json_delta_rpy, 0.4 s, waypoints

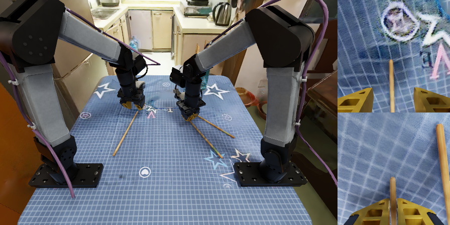R 255 -89 18, 2 1 -100, 44 -90 0, 3. L 296 148 49, 12 -6 -99, -22 -97 4, 36. Camera -237 4 478, 76 -1 -66, -1 -100 0

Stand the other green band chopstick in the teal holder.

{"right": {"position": {"x": 96.1, "y": -29.7, "z": 133.3}, "rotation": {"roll": 5.3, "pitch": -22.8, "yaw": -8.6}, "grip": 0.00}, "left": {"position": {"x": -0.2, "y": 0.1, "z": 0.1}}}
